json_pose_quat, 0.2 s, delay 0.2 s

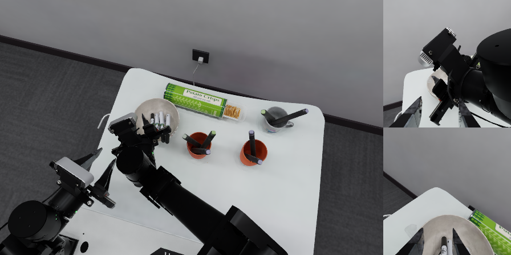R 365 200 143, 87 42 -26, 49 -83 27, 29. L 230 224 214, 93 -31 -18, -33 -94 -9, 39. Camera 154 0 780, 32 7 -94, 22 -98 0
{"right": {"position": [0.365, 0.200, 0.143], "rotation": [0.052, -0.741, -0.287, -0.604], "gripper": 0.029}, "left": {"position": [0.230, 0.224, 0.214], "rotation": [0.074, 0.753, -0.157, 0.635], "gripper": 0.039}}

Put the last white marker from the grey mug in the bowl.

{"right": {"position": [0.391, 0.199, 0.163], "rotation": [0.053, -0.743, -0.291, -0.601], "gripper": 0.035}, "left": {"rotation": [0.075, 0.752, -0.156, 0.636]}}
